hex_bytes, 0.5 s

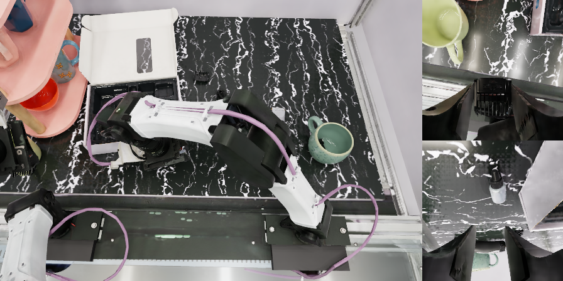R -72 659 295, 19 97 15, -23 -10 97, 36. L -414 558 229, -9 82 56, 99 0 16, 46. Camera 724, 1 90 45, 100 -1 0

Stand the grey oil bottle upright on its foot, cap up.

8507F48A97D880677A952800800800800800800FFF
